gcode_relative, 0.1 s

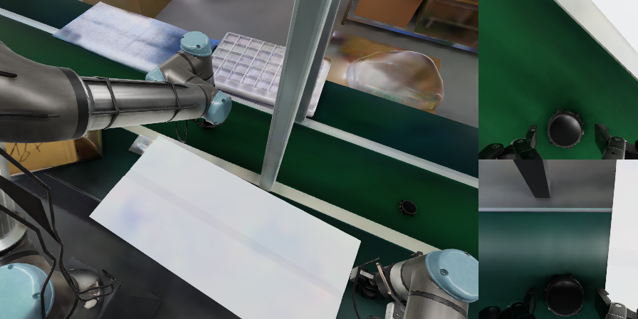R 349 -282 20, 0 0 -100, 0 100 0, 69. L 646 354 26, 0 0 -100, -71 70 0, 70. Camera 160 9 759, 46 21 -87, 43 -90 1

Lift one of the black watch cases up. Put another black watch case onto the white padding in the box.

T1 G91 G1 X0.0 Y-0.1 Z0.4 A0.0 B0.0 C0.0 S69.6
T2 G91 G1 X0.0 Y0.0 Z0.0 A0.0 B0.0 C0.0 S69.6
